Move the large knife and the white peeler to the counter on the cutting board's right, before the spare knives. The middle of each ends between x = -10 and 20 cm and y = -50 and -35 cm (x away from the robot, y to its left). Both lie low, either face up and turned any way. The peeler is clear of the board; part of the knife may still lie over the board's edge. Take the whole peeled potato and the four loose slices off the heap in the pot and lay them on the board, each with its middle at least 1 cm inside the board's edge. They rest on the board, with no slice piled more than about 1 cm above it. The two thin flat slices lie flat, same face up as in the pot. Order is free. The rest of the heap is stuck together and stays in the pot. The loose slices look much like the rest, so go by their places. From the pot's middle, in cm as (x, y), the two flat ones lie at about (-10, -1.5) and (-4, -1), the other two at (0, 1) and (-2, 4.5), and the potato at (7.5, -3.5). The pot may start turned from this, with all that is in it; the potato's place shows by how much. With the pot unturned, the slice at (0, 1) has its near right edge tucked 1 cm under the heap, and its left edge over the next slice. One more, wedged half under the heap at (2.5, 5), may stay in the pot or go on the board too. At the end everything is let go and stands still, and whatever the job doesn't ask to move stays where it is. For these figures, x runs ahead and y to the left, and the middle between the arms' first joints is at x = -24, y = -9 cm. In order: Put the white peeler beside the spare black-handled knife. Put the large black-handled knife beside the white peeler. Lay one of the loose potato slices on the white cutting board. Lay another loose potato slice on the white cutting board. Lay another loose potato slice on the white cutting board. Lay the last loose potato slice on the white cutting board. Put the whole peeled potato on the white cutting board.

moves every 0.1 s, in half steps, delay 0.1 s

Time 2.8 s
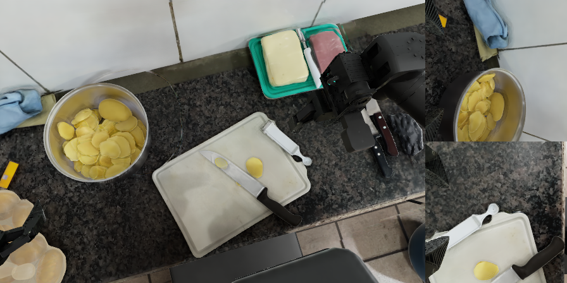C577 R560716306498599489406494466068e623650271 L394697267510561578599499488096e444679162

R460522490515442501493
R465522490513442500490e465494527
R469522492513442500493e467490527
R479528499509466500495
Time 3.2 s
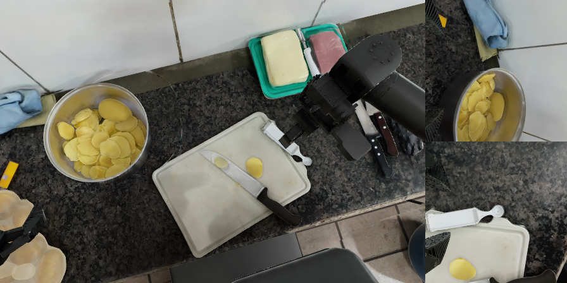C577 R554721304500600499429500430058e616652274 L394697267510561578599499488096e444679162

R478542496502490501500
R486532491
R492512489e500500500
Re505490503
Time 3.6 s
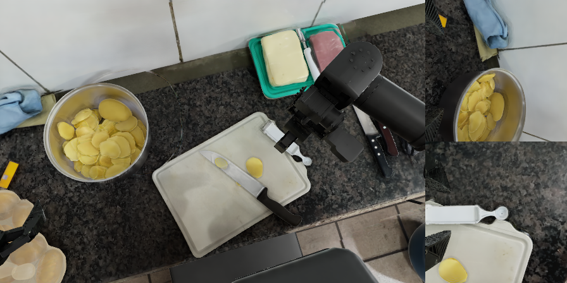C577 R551726303500600499432499427056e612654275 L394697267510561578599499488096e444679162

R503498504
hold
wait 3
R500516500
R500534500500498500500
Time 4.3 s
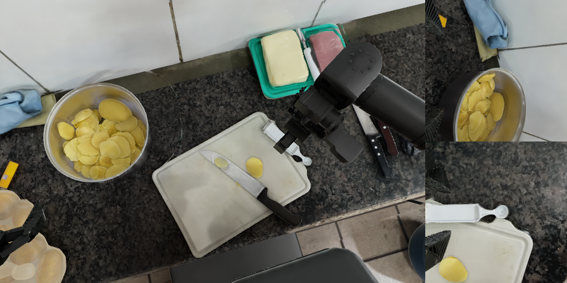C577 R552727304500600501432501427056e612654275 L394697267510561578599499488096e444679162

R496542494
R493542492e495510496
R495536493e500500500
R500526500
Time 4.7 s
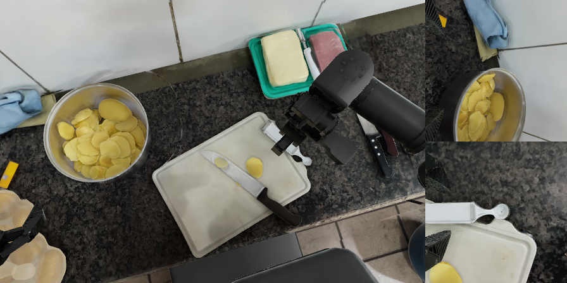C577 R551735303500600500432500426056e611657274 L394697267510561578599499488096e444679162

R501514503502500501494
R497506496500498500494
R496502494500498500495e503494504
R497500496
